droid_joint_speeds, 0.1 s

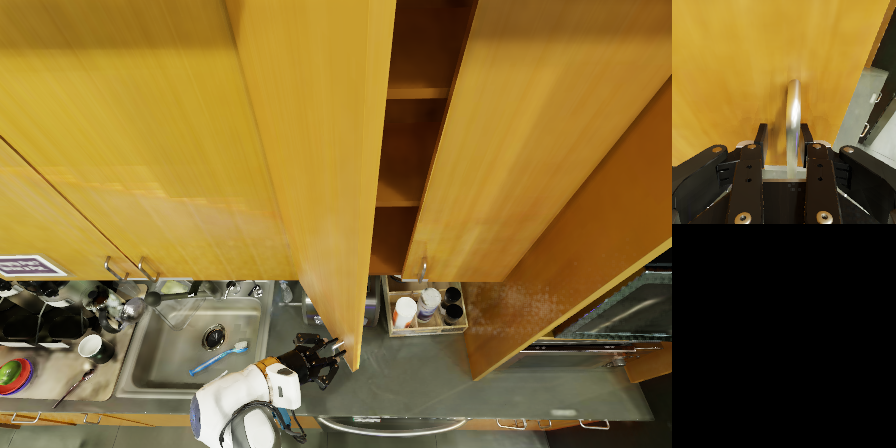R joints -6 -47 28 -133 -39 105 81, 389 22 694, 47 -73 -50, -85 -53 -2, 30. Camera 148 3 1553, 58 2 -82, -2 -100 -3

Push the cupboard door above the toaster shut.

[0.12, -0.12, -0.53, -0.28, -0.17, 0.68, -0.46, 0.67]
